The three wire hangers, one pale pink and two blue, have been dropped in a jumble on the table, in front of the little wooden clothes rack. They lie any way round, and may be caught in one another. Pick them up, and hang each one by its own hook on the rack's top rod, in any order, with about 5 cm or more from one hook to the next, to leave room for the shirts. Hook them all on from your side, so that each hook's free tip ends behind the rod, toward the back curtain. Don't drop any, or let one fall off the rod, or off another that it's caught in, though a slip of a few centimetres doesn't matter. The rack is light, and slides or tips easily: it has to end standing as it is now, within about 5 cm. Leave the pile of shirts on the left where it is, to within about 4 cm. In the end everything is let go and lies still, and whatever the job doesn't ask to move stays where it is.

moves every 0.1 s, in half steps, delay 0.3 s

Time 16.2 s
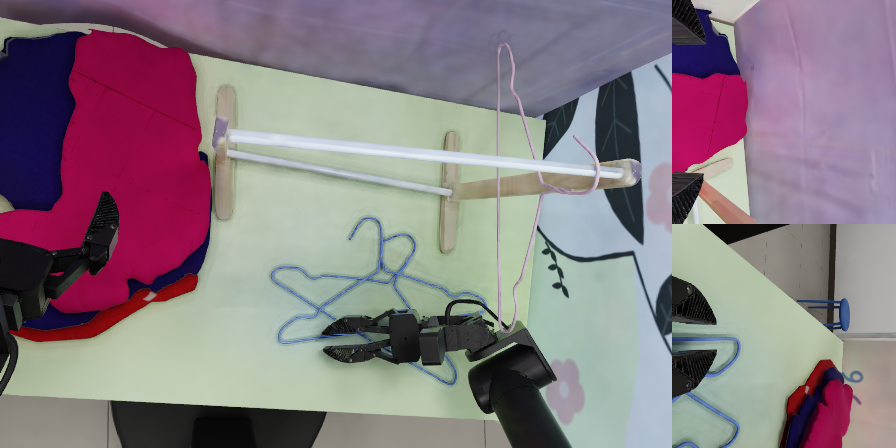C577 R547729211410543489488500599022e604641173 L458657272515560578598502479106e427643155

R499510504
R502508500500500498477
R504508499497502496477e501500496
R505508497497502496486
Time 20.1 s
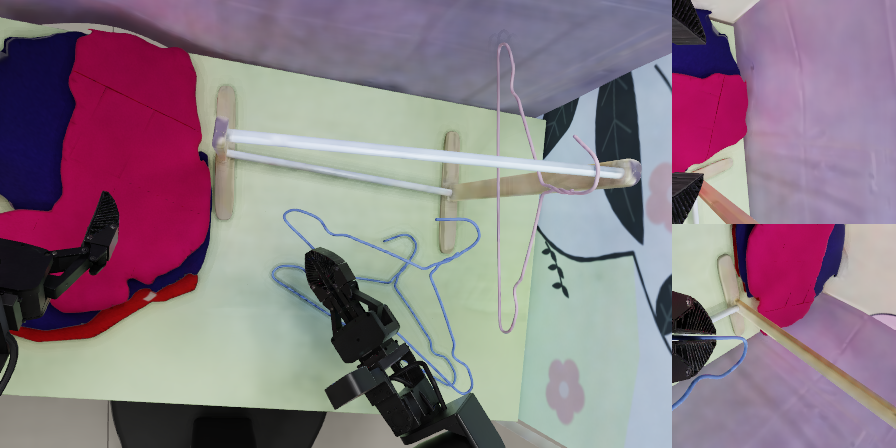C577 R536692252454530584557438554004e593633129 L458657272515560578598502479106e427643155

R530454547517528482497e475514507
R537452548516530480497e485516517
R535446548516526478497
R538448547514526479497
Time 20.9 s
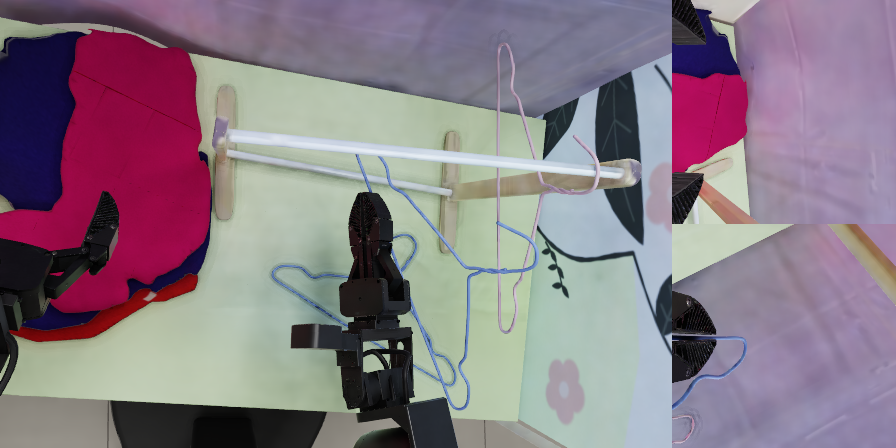C577 R553674272501514599546412512004e578639131 L458657272515560578598502479106e427643155

R547452539511524473497
R552458534508524472497e502524559
R554458534506524472497e516524566
R541458532507518474497
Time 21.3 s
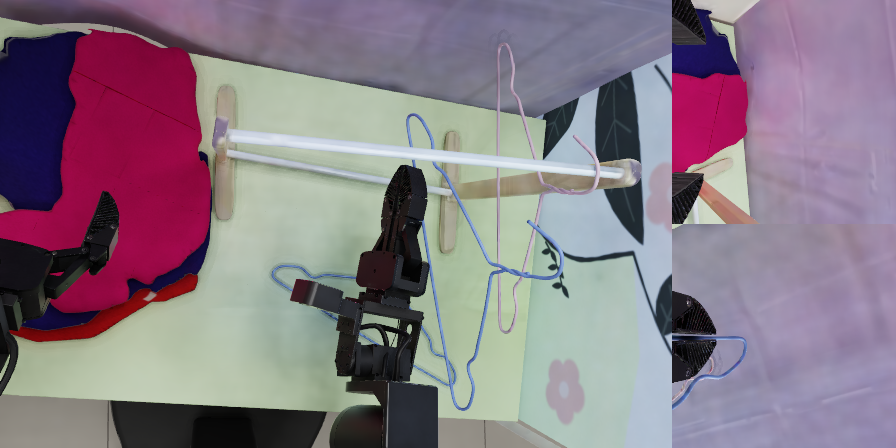C577 R565664279523503597529404497004e576644139 L458657272515560578598502479106e427643155

R536466525505516476497
R528480517503512483497e517510543
R519486514501508487497e527506541
R504488511500502492497
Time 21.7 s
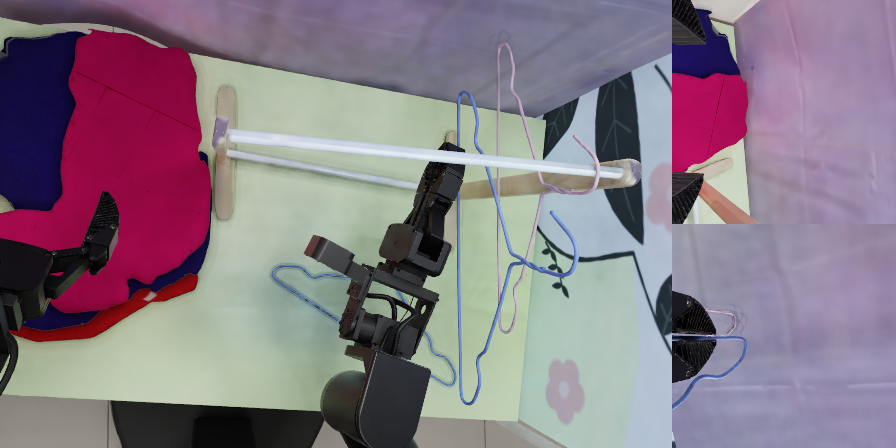C577 R576656285538493592508401489004e576648150 L458657272515560578598502479106e427643155

R497496505
hold
hold
hold
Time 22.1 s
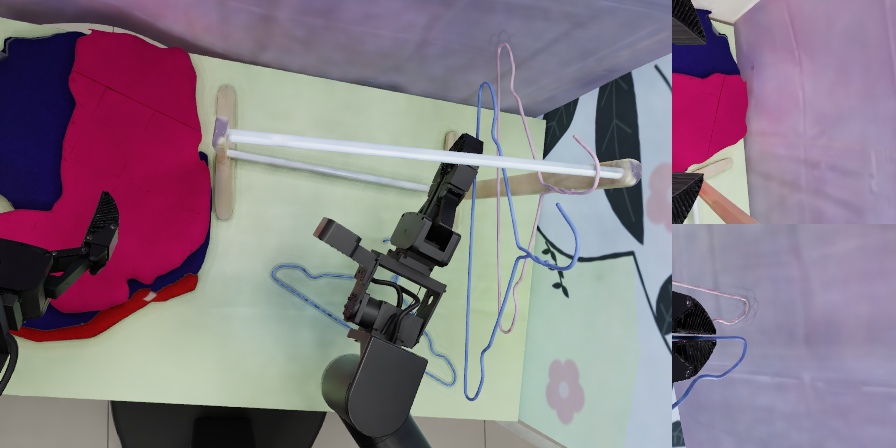C577 R580654287542489590500401488004e579649156 L458657272515560578598502479106e427643155

R499498515
R499498527
R499498543
R499500555502500498497e513506561
R500504559e516504568
R496504560
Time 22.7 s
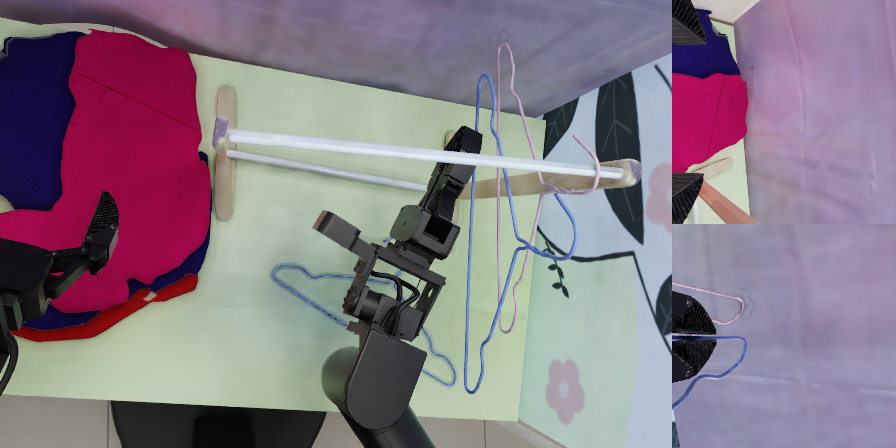C577 R579654290542489590499401489004e579649159 L458657272515560578598502479106e427643155

R496520550
R499532543
R502538528e501498535
R502536520e508498529
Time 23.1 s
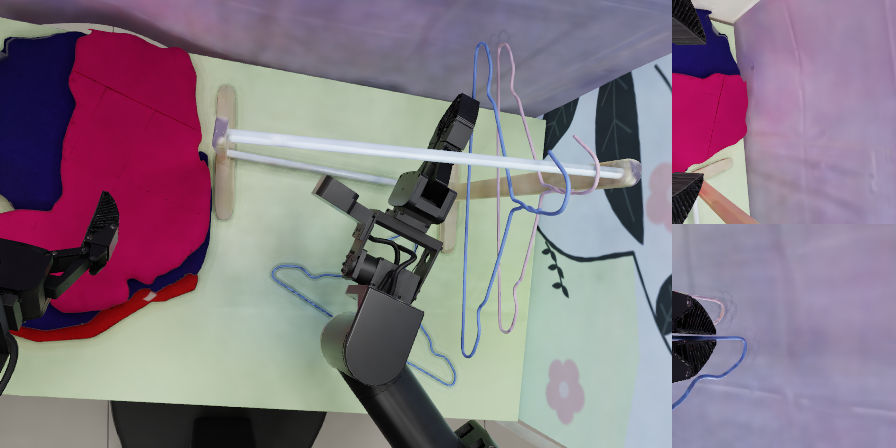C577 R579656301542488590498401488004e580650170 L458657272515560578598502479106e427643155

R497526513
R496522509
R497516507
R501508506e513496514
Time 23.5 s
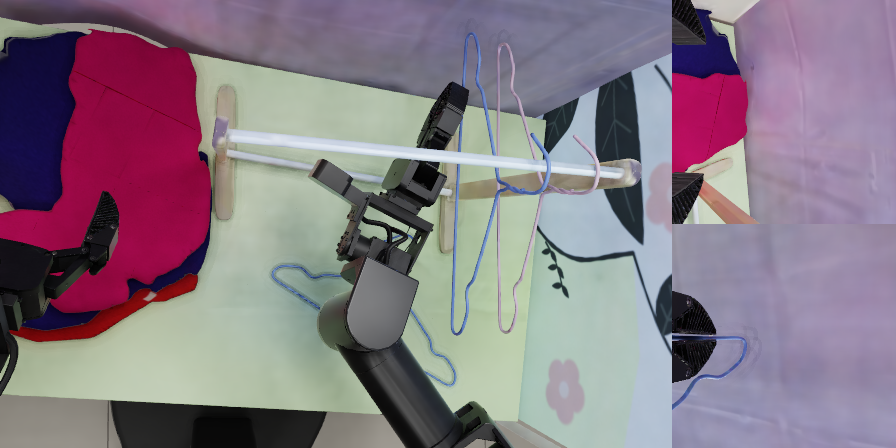C577 R580663306542488590498401488004e579650176 L458657272515560578598502479106e427643155

R501502504e515496511
R497496505
hold
hold
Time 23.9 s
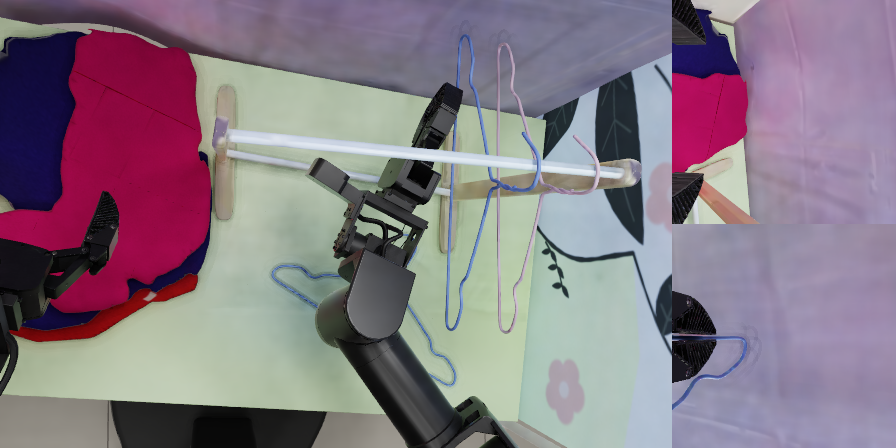C577 R580667307542489590498401488004e579650178 L458657272515560578598502479106e427643155

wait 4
R498500498500498502525
R497500496500498500525
R501500496500500500519
R501502496498500500508
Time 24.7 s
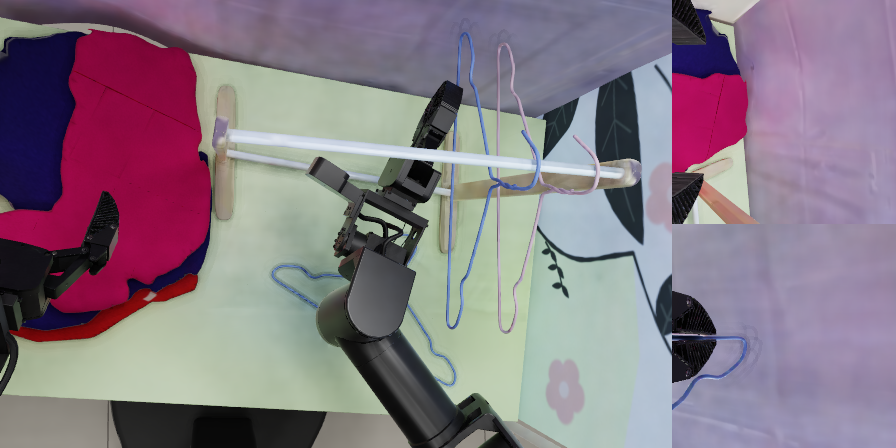C577 R579666308542488590499401488005e579650179 L458657272515560578598502479106e427643155

hold
hold
hold
hold
